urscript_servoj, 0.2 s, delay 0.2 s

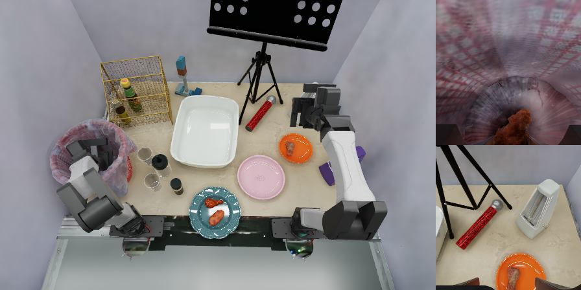R joints -1 73 71 -40 -1 0, 341 -308 230, 75 1 -67, 0 -100 -1, 74. L joints 40 78 36 -22 11 29, 208 466 23, 45 14 -88, 17 -98 -7, 41. Camera -169 -5 954, 49 1 -87, 1 -100 0
servoj([-0.0166, 1.2757, 1.2470, -0.7014, -0.0176, -0.0017]) # right
rq_move(0) # right
servoj([0.6949, 1.3572, 0.6313, -0.3831, 0.1842, 0.5012]) # left
rq_move(113) # left

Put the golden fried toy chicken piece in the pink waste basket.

servoj([0.6976, 1.3430, 0.6327, -0.3826, 0.1708, 0.5037]) # left
rq_move(255) # left
